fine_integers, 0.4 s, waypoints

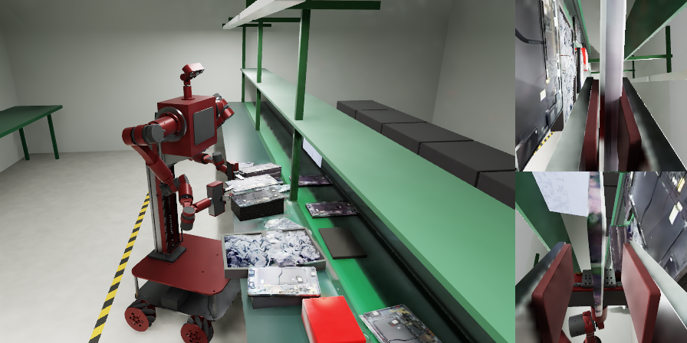R 300 -142 161, 31 95 1, 4 -1 -100, 27. L 291 33 159, 76 -64 4, -5 0 100, 8. Camera 1030 -1740 911, -32 88 -34, 94 34 0
30039,-14211,16067,-15568,2094,-2808,2719,29141,3302,15907,14379,6440,7138,795

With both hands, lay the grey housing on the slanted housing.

30204,-13747,16060,-15548,2071,-2809,2014,29155,3306,15891,14378,6450,7133,0
